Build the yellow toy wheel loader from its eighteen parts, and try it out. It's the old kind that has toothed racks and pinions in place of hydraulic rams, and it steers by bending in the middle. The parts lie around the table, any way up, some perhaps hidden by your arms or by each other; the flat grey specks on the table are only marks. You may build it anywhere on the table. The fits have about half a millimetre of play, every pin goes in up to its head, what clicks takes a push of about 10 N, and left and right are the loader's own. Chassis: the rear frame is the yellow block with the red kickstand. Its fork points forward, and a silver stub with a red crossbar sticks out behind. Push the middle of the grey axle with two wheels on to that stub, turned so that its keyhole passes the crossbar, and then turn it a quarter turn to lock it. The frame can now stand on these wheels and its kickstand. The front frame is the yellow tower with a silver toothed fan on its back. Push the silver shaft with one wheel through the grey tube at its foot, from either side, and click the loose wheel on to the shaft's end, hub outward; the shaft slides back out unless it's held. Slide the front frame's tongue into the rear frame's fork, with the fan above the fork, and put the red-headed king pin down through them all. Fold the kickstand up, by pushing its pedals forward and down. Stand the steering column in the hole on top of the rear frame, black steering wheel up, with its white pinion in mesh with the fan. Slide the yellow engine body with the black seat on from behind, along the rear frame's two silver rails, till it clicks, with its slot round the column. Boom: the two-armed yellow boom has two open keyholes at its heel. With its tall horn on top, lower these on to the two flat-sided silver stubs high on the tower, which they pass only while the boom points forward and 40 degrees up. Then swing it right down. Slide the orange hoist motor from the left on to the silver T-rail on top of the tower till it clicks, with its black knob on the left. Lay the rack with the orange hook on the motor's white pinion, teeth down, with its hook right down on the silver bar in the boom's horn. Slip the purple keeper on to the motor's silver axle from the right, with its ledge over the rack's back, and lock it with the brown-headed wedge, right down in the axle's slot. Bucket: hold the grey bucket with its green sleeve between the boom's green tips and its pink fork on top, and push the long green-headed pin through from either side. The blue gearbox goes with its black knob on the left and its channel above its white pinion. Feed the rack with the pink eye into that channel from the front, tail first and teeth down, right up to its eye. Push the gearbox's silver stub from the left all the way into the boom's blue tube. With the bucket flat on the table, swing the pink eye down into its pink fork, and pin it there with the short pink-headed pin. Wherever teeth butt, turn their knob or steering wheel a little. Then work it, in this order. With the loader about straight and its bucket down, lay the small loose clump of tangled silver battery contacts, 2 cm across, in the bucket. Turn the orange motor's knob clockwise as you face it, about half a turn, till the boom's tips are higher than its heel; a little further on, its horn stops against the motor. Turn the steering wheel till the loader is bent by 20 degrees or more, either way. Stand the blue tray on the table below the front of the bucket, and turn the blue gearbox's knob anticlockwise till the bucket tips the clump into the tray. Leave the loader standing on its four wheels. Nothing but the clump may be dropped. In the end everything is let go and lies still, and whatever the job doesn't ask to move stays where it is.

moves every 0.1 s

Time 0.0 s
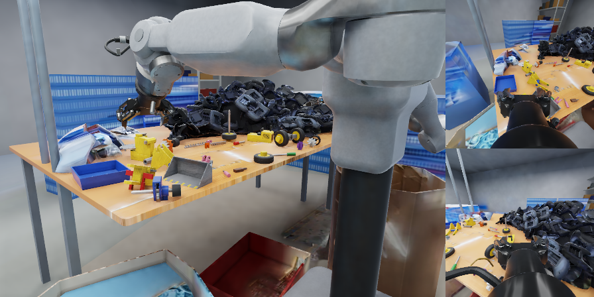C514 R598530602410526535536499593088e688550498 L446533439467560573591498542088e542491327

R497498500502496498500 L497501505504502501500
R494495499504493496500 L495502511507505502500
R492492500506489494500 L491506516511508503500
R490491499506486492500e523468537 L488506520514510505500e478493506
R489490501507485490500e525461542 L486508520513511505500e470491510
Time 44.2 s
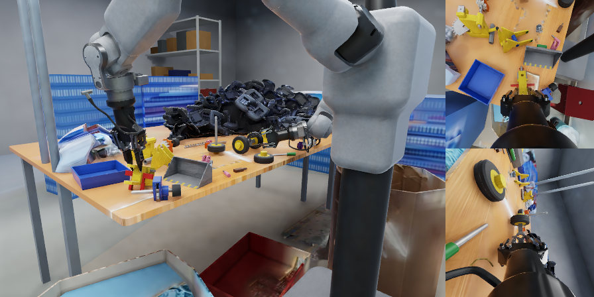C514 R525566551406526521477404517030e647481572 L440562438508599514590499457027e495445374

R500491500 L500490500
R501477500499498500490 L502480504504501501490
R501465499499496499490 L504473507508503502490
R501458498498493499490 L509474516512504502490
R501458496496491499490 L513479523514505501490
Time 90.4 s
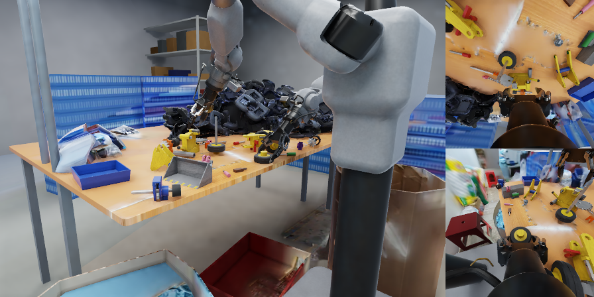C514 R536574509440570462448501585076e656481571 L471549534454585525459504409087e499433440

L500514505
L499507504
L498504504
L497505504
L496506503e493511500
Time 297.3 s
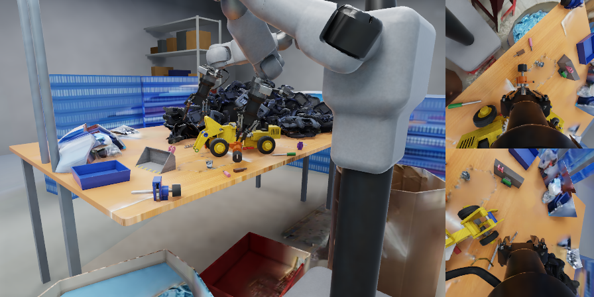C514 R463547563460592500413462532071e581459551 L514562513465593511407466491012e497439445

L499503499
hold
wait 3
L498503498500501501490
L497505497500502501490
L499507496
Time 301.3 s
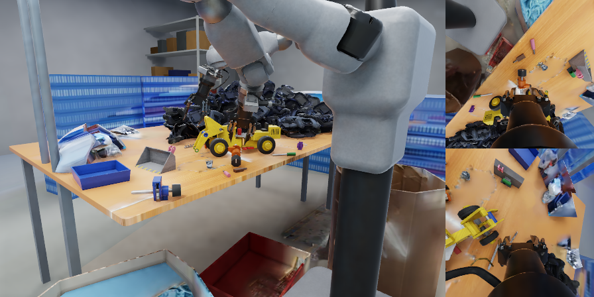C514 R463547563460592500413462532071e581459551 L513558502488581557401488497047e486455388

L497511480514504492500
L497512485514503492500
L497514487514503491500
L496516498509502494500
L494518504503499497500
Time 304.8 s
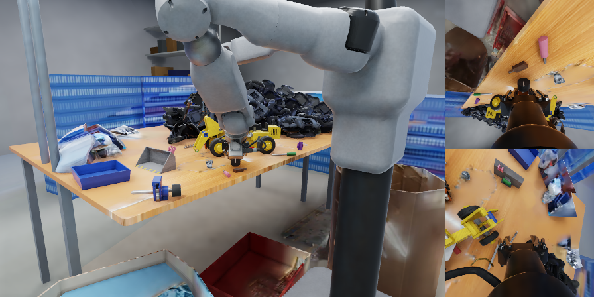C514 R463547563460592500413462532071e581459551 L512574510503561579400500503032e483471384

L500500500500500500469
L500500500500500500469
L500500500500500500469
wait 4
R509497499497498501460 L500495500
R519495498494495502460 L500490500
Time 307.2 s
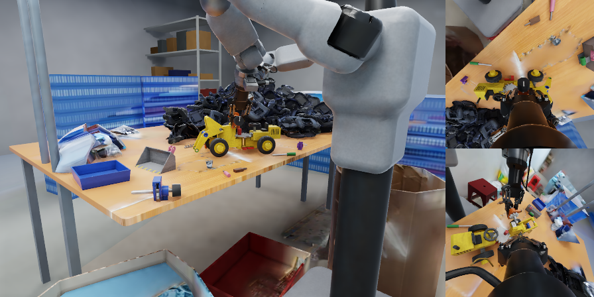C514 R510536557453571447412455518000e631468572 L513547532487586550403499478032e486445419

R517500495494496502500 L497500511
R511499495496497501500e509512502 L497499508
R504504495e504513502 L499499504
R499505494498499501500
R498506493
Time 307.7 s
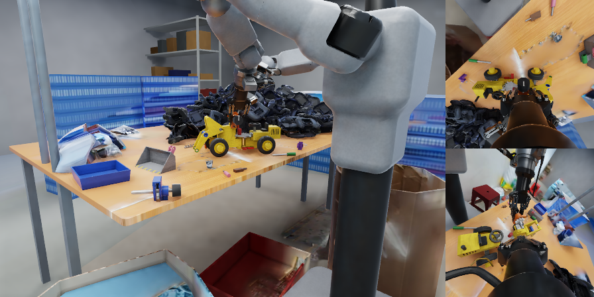C514 R514537555454567441412455517000e633473573 L512547535487586550403499477032e487445422

R498505494498499501500
R498505494
R498505495498499501500 Le503495501
R499504495 Le503494502
R499503497 L498500499
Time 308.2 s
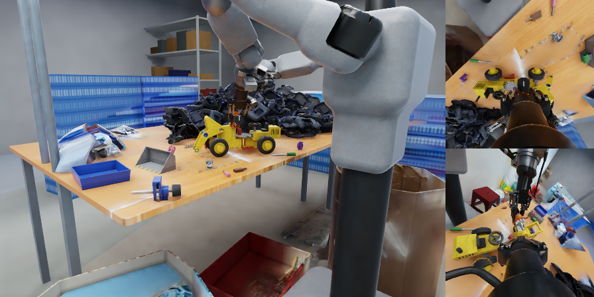C514 R513539552454565439413454517000e632475573 L513547535488586550403499478032e487444422

Re500507500 L498500499
Re500507500
hold
hold
hold
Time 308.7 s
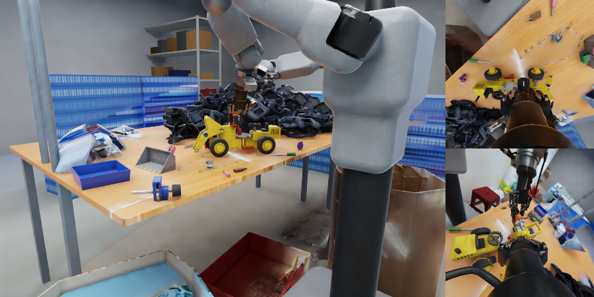C514 R513539552454564439413454517000e632476573 L512547535487586550403499477032e487444422

hold
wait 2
R499505498499499500500
R498509496
R498507497
R497505497499499501500
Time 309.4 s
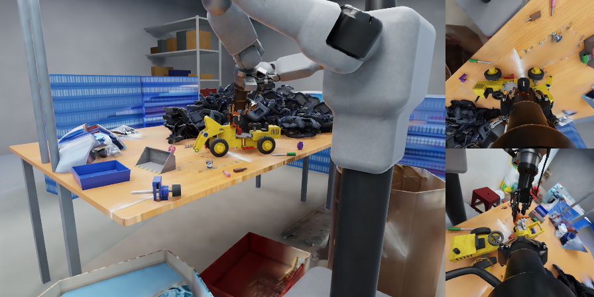C514 R512542551454564438413454517000e632478573 L512547535487586550403499477032e487443422

R496506497e496512500
R496507497498500500500e496514500
R496505496
R496505496
R495504495
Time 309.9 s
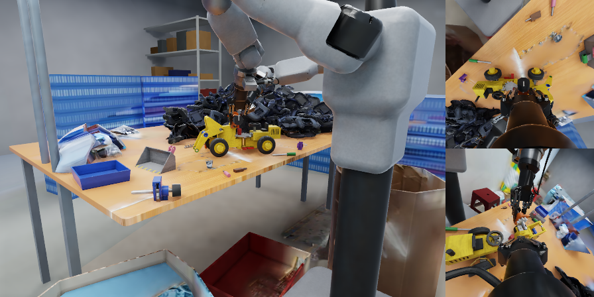C514 R511545549454563437413454517000e631482573 L512547535487586550403499477032e487443422

R496503495
R498502497
R499501498e499505500
Re499505500
hold
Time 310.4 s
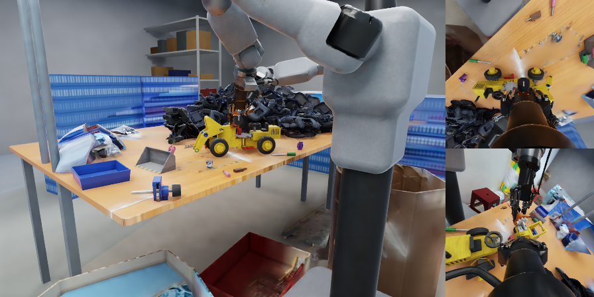C514 R510546548454562437413454517000e630483573 L512547535487586550403499477032e487443422

hold
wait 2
L502499501499499501490
L503498503498499501490
L504498503
L500497503
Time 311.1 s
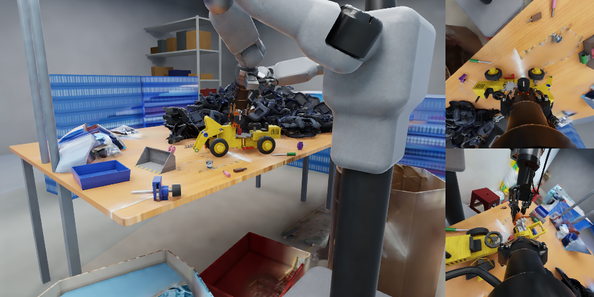C514 R510545548454562437413454517000e630483573 L513547535486587548403497476032e488442424

L500498502
L500499502
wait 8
L501500500
hold
hold
hold
hold
L499500503
L499500506
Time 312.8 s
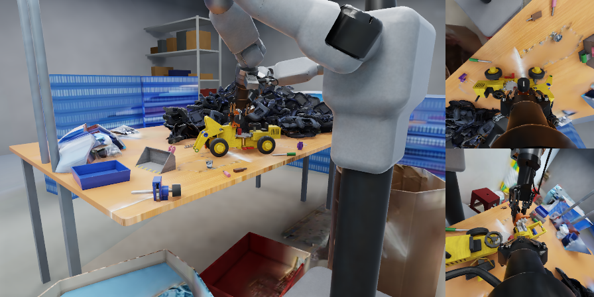C514 R510545548454562437413454517000e630483573 L513546536486587548403497476032e488442425

L499500506
L499500506
L498500506
L499500505
L499500506
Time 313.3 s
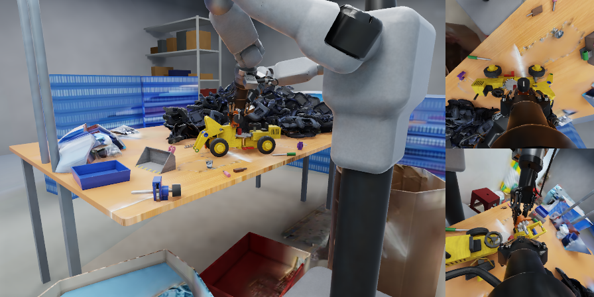C514 R510545548454562437413454517000e630483573 L512546539486587548403497476032e489442427

L499501507
L499501505
L499501505
L499499507e504494506
L498499506e505493505
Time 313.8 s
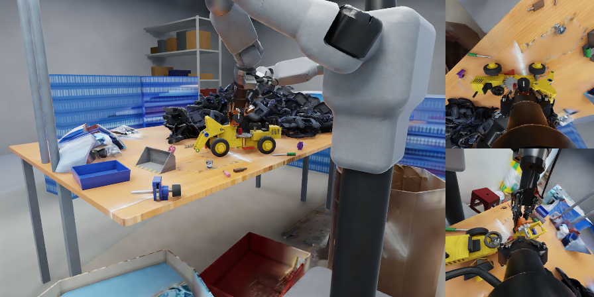C514 R510546548454563437413454517000e630483573 L513546542486587548403498477032e490442430

L497499505
L496499506
L496499505
L497499503
L497499502
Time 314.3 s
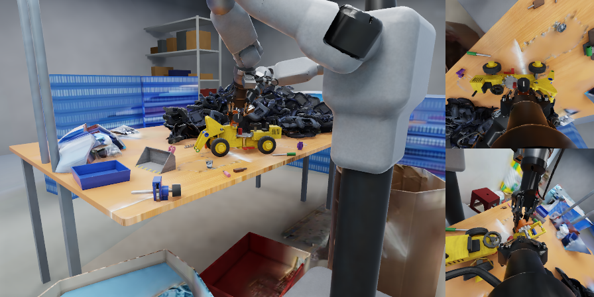C514 R510546548454563437413454517000e630483573 L512546543486587548403498477032e490441432

L497499502
L497499502
L497499502
L497499502
L497499502
L497499502
R500500499 L497499503
R500499497 L496499505
R501499496 L496499506
R502500494 L497499506
R502500494 L497499505
R502500493 L496498505
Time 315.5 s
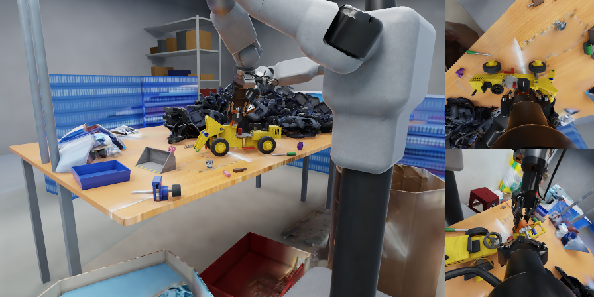C514 R510545549453563438413454519000e631483573 L512546544487587547403497477032e491441433

R502500492e501507500 L496496506
R502500492e501508500 L496494506e504492501
R502500492 L496494505e504493500
R501500492 L495494505
R501500492 L496495505
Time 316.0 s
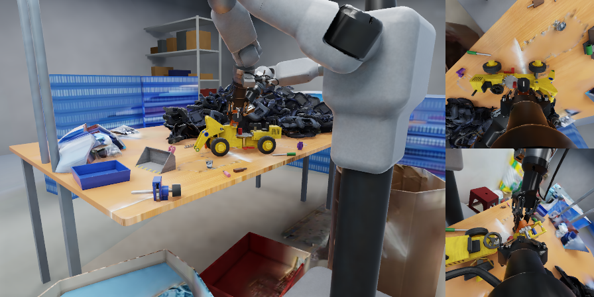C514 R510545549453563438413454519000e632485573 L512546545487588546403498477032e492440433

R501500492 L496495505
R501500492 L496494505
R501500492 L496494505
R501500492 L496495505
R501500492 L495495505
R502500491 L495495506
R502500491 L495495507
R502500490 L495494507
R502500489 L495492507
R502500489 L495490507
R502500489500497500500 L495489507
R502500489 L495489508503500501490e505491500
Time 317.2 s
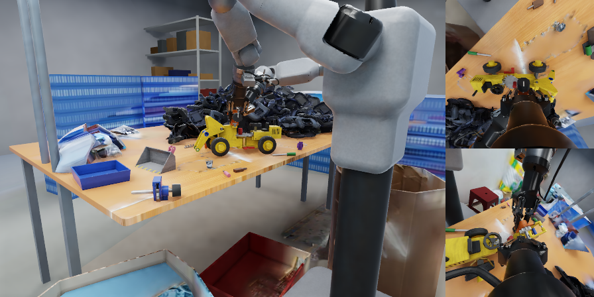C514 R510545548453563438413454519000e632485573 L512546544487588546403498477032e492439433

R502500490e499506500 L495490509503500501490e506491501
R501500490e499506500 L494490509503499502490
R501501490 L494490509503499501490
R502501490 L495490509504499501490
R502500490 L495490509504499501490
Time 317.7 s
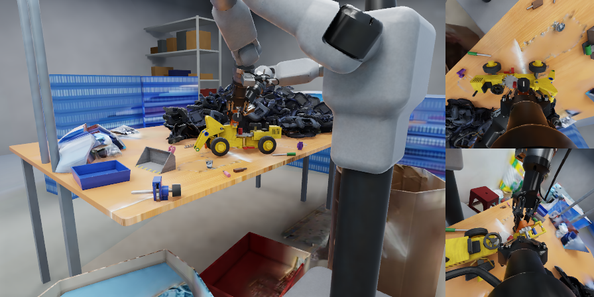C514 R510545548453563438413454518000e632486573 L512546544487588546403498478032e493438434

R502500490 L495490509503499501490
R501501490 L495490509503499501490
R501501490 L495490509503499501490
R502500490 L495490509503499501490
R501500493 L495491507503499501490
R501501496 L495493505503500501490
R501501496 L495493505503500501490
R501501495 L494493505503499501490
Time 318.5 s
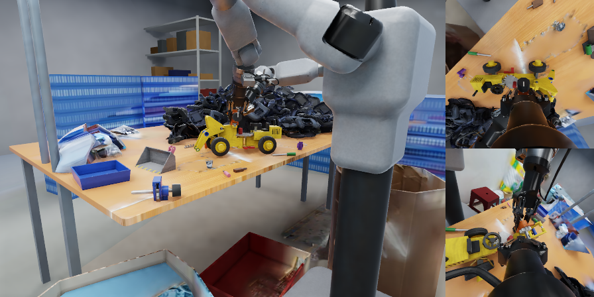C514 R510545548454563438413454518000e632486573 L512545544488588546403498478032e493438433

R501501495 L495493505503499501490
R501501495 L495493505503499501490
R501501495 L495493505
R501502495 L495493505
R501502495 L495493505
R501501496 L495493506
R502501496 L495493506
R502502495 L495493505
R501502497 L495495504
R501502499 L495496503
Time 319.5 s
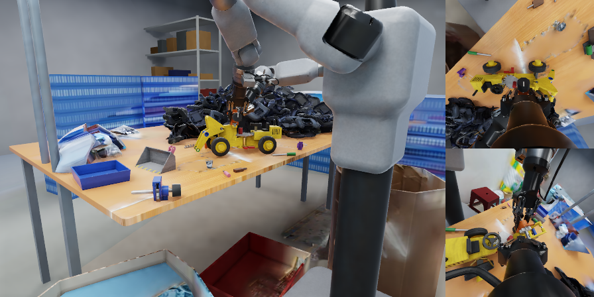C514 R510545548454563437413454518000e631486573 L512545544487587547403498477032e493438433

R501502499 L495496503
R501502499 L496496504
R501502499 L496496504
R501502499 L496496504
R501501499 L496496504
L495496504
L495496504
L496496504
L496495504
L495495504
R500501500 L496497503
R500502501 L496498502
L496497502
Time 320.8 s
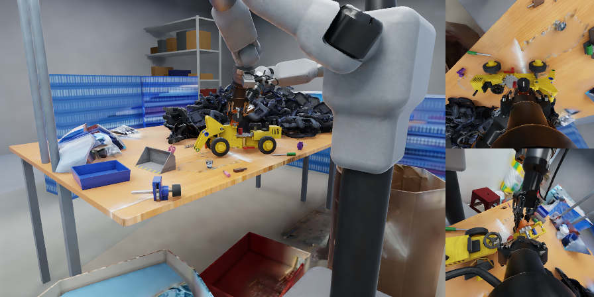C514 R510545548455563437413454517000e631486573 L512546544487587548403498477032e493438433

L496497502
L496497502
L496497502
L496497502
L497497502
L498498501
L498498501
L498498501
L498498501
L498499501500500501517
L499501500500500501517
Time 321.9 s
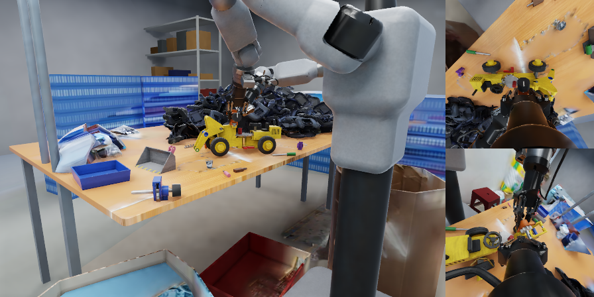C514 R510546548455563437413454517000e631486573 L511545545486586549403497477038e492438432

L499501500500500500515
L503504497499500499505
R499498501 L503504497
R499498501 L504504497
L504504497
L504504497
L504505497
L504505497
L504504496
L504504496
L504505497
L504505497
L504505497
L504504497
L504504497
L504504497
L504504497
L504504497
L504504497
L504504497
L503503497
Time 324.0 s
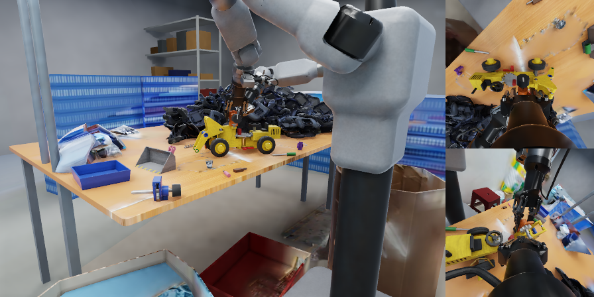C514 R510546548455563437413454517000e631486573 L511545545486586549403497476047e493438432

L502502498
L501502499
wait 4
R502498502 L501497497
R503496505 L502493495
R505491511 L502484491
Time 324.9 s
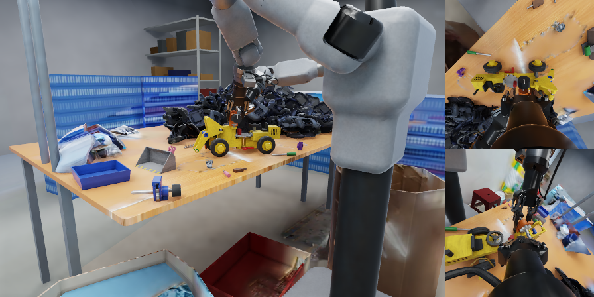C514 R511544549455563436413454516000e631486573 L512544543486587548403498476047e493437430

R508487516 L503478489
R514485516 L504471487
R519485513 L505469484502499499500
R526491500 L495472481504495495500
R530495487 L485477478506492492500e497499454
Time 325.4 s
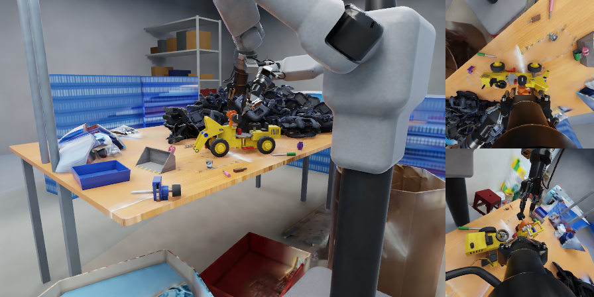C514 R520538554454563437413454517000e639484573 L512532534488586550404503472047e493433417

R532500480 L476485476506492492500e495506451
R530500478e534505496 L472491475505492493500
R520501484e522505497 L480496483503495495500
R509501491 L481499484503495496474
R502501497 L476500480504494495474
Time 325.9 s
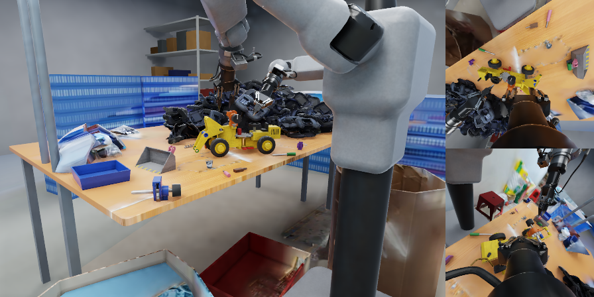C514 R530538547455563437413454516000e650484572 L501529525492583555409516463033e491438398

L473501478504493494482
L473502478504494494495
L472504478504494494500
L470506477504493493500e504517467
L479503486503495496500e505507480
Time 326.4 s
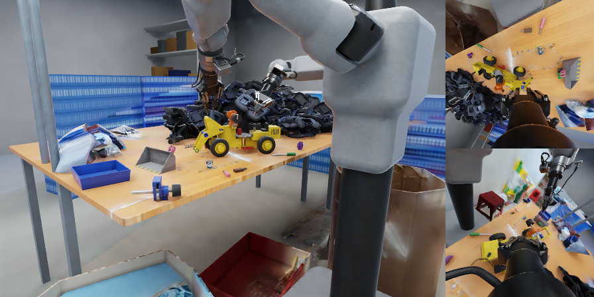C514 R530538547455563437413454517000e650484572 L488531514495580560415529455022e491448381

L477504485503495496500
L474506483504495495500
L467510477504493494500
L479507485502495496500
L479509486502495496500e504508487
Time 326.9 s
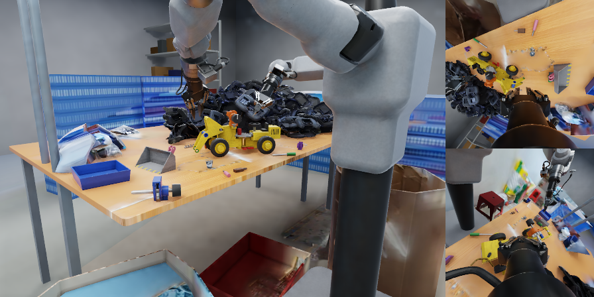C514 R530538547455563437413454517000e651484571 L477534507496577563421537450022e492454371

L476511483503495495500e505510485
L467514477504493494500
L478508485503495496500
L479511486502495496500
L476514484503495495500
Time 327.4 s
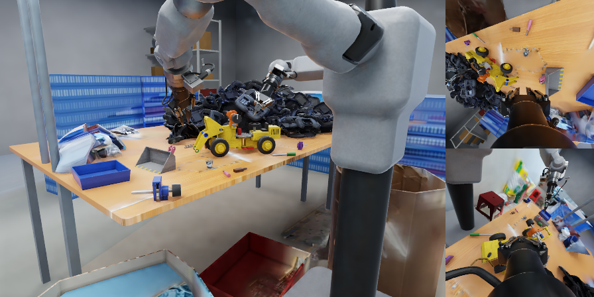C514 R530538547455563437413454517000e651484571 L466539499498573568429547447022e494460365

L469519478503493494500
L480513486502495496500e503502495
Re500495500 L481513488502495496500e502499498
Re500494500 L477516486503494495500
L476517485503494496500
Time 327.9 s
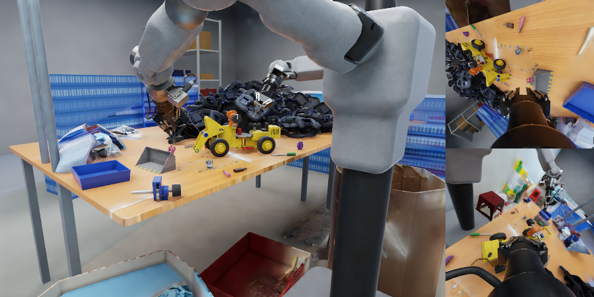C514 R530539547455563437413454517000e651483572 L456547492499570571439556444022e495463362

L479519487503494495500
L482517491503494495500
L483518491502494495500
L487515494502496496500e496496508
L491509496501498498500e497494507
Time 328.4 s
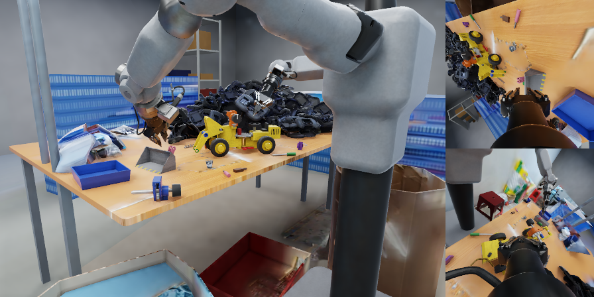C514 R530538547455563437413454517000e651483572 L449555489499567575448563443022e494465364

L494508499500498499500
L495505504
L497507504500499499500
L497506504501498499500
L496504505
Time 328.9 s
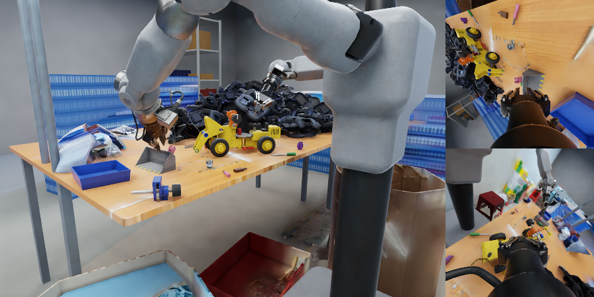C514 R530538547455563437413454517000e651483572 L448558490498566575451565442022e492463367

L497505505501499499500
L497504505
L497502502
L498499501e499496504
L497498501e499496503
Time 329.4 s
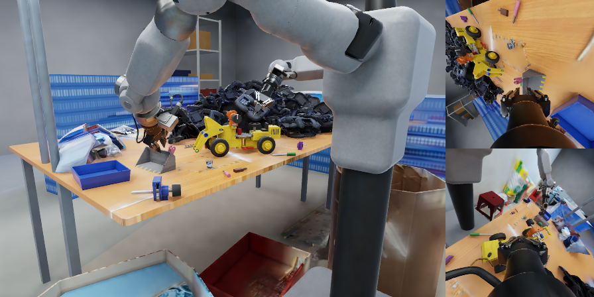C514 R530538547455563437413454517000e651483572 L448560492498565576452566442022e490463370

L497499500
L497499500
L498499500
L498499500
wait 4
L498503504501499500500
L497507508
L499510509
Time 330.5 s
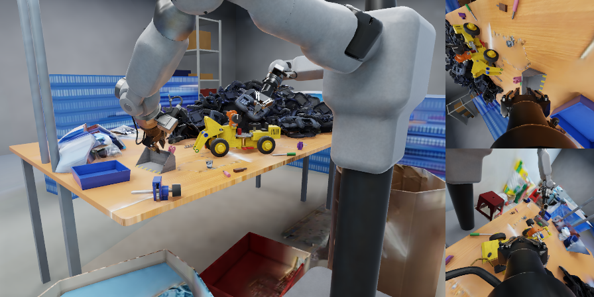C514 R530538547455563437413454517000e651483572 L446561494497565576452566442022e489462372

L499508508
L500506507
L500504504
L501503505
L500504506
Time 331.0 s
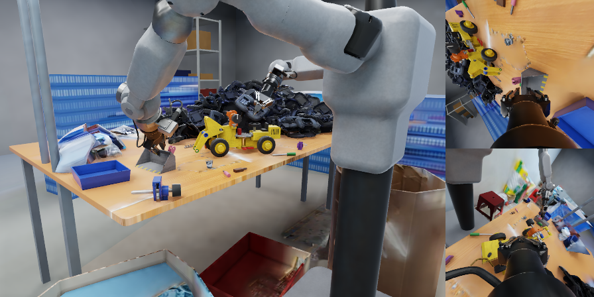C514 R530538547455563437413454517000e651483572 L446564496497565576452566442022e487462376

L501504507
L500504506
L500502504501500500478
L500501502501500500478
L501501500500500500488
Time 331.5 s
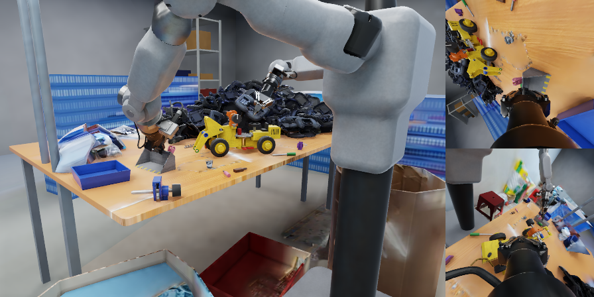C514 R530538547455563437413454517000e650483572 L446565499497564577452567443006e486462378

L501501499500500500495
L501501499500500500495
L501501499500500500495
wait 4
R493493501501500499500 L501497500
R487486502503500498500 L500492500
R473478504508500497500 L501480504500504500495
R464474506511501497500 L500469509500507500495
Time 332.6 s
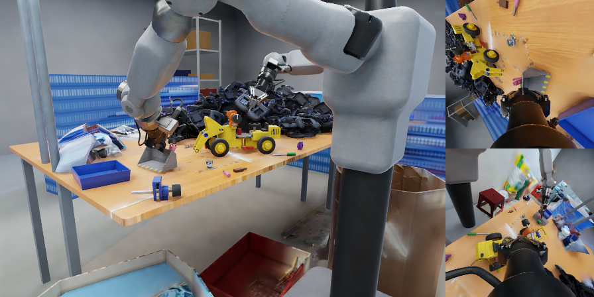C514 R523533548457569442411457513000e643480572 L448561498501565576451566443006e486462379

R460477504511500498500 L498476522501512501495
R464485506511500497500 L499487534502516501495
R476493506507501498500 L499499524500511501495
R476496506507501499500 L498504524500510501495
R470500508509502498500 L502506531500513500495
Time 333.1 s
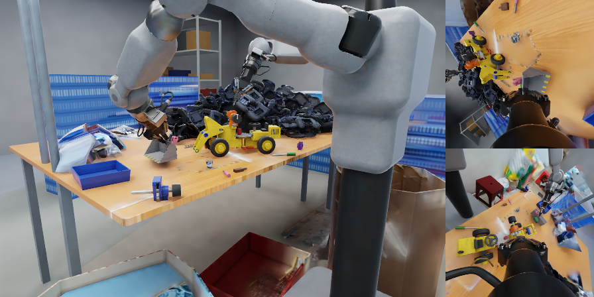C514 R509528550460578452409458508000e629473572 L449558509516564575440567455005e483460392

R472497502507500499500 L500505529500511501495e492501547
R473500505507500499500 L498505525500509501495e495502544
R469505509510501499500e468487491 L500508524500510501495
R471504503508501499500e471486491 L501507523500509501495
R472506506509501500500 L501505521500508501495
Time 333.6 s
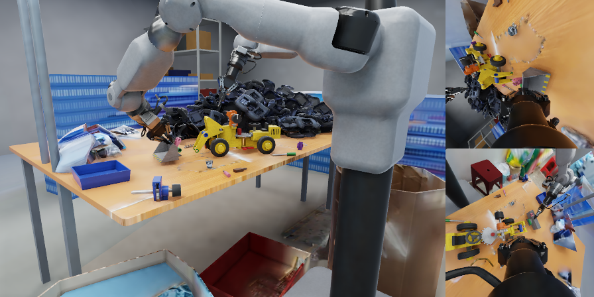C514 R493529551461586466409459500000e611467568 L452562523531564570432566469005e480463415

R469510509510501500500 L503504521500509501495
R468510504510501500500 L504503522501509500495e503508540
R468512506510501500500 L506502520501508500495e505506537
R468515507511501501500 L508505515499508502495
R473515505509501501500 L509503513500507501495
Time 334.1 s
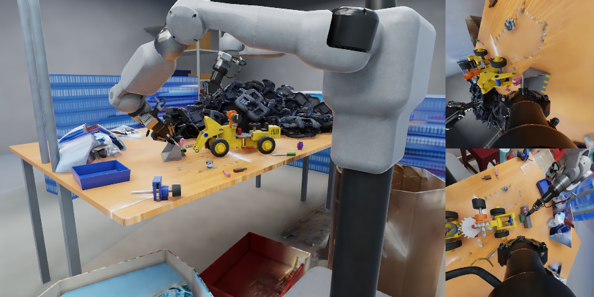C514 R477535553460590483409459493000e597466562 L457564531542564564428567480005e481467431

R477519505509500501500 L511500510500504500495
R477522506510500501500 L512500506
R479522502509500501500 L515499506
R486515502506501501500 L513498505501502500495e504490508
R491513504504501500500e492511497 L506498503e504492510
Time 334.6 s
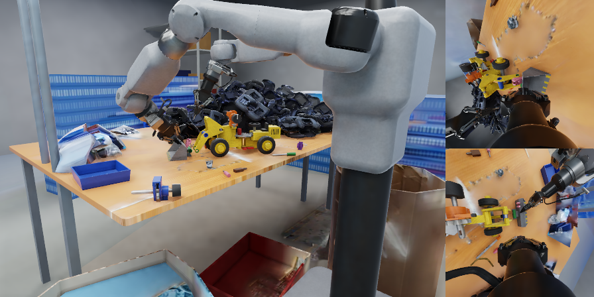C514 R467543555459591496410458486000e588467558 L462564534543564563427566482005e482466433

R491512504504500501500e493512497
R492512500
R493509500502501501500 L500498501
R495508502503501500500 L500498501
R496508501 L500498501
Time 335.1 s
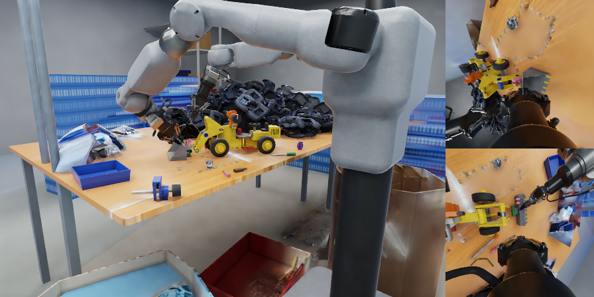C514 R463548555458591500411458484000e585470557 L462565533543565563427566482005e483465435

R495508501502500500500 L501498502e503495508
R496508502 L500498501e504495509
R496508501502500501500 L500501499
R497505502
R500503500e500507501
